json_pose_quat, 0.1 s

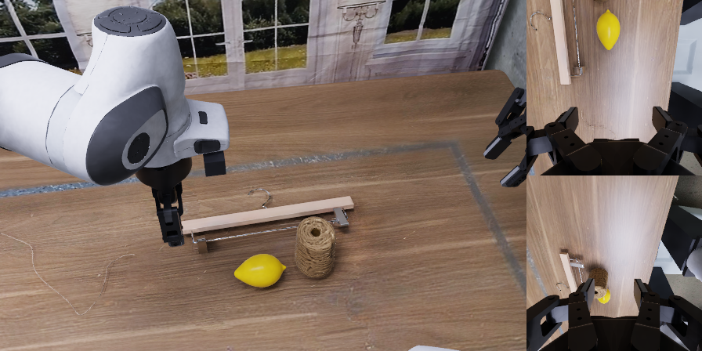R 340 -410 313, 0 37 -93, -100 0 0, 45. L 372 65 255, 0 0 -100, -100 0 0, 85. Camera -89 13 879, 63 -11 -77, -17 -99 0
{"right": {"position": [0.340, -0.410, 0.313], "rotation": [0.135, -0.694, 0.694, 0.135], "gripper": 0.045}, "left": {"position": [0.372, 0.065, 0.255], "rotation": [0.000, -0.706, 0.709, -0.001], "gripper": 0.085}}

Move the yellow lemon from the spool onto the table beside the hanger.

{"right": {"position": [0.341, -0.411, 0.313]}, "left": {"position": [0.375, 0.064, 0.255], "rotation": [0.002, -0.707, 0.708, 0.001]}}
